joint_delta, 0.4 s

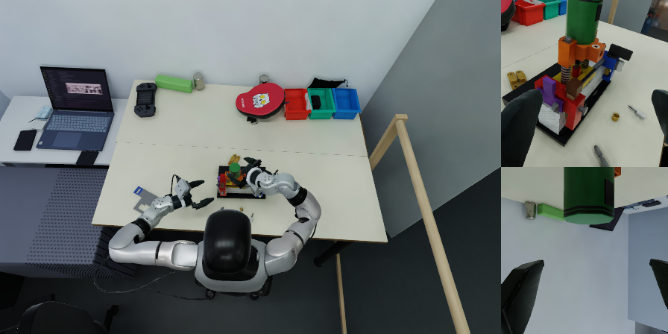R joints -63 -45 23 -19 -72 -66 39, 319 3 247, 60 63 -49, -73 68 -1, 81. L joints -8 91 -38 -22 -77 -16 -34, 260 116 162, 50 -85 -18, -84 -53 15, 81. Camera -155 -40 1126, 48 0 -88, 3 -100 2

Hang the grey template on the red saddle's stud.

R497498505508511497508501 L413524503636608585341501
